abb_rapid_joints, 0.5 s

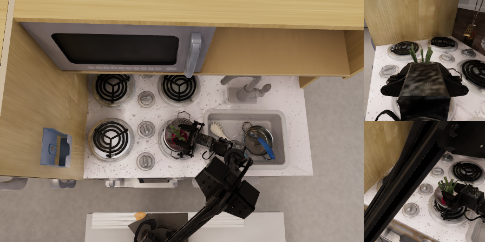R joints -40 39 25 66 86 -159, 285 -51 139, 34 90 -27, 94 -34 2, 35. Camera 149 2 917, 22 -7 -97, -1 -100 7
MoveAbsJ [-39.6,39.4,24.9,66.3,85.7,-159.2], vmax, fine, tool0;
g_MoveTo 35.1;

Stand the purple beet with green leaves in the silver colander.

MoveAbsJ [-43.0,38.6,23.1,62.9,88.1,-157.6], vmax, fine, tool0;
g_MoveTo 49.4;
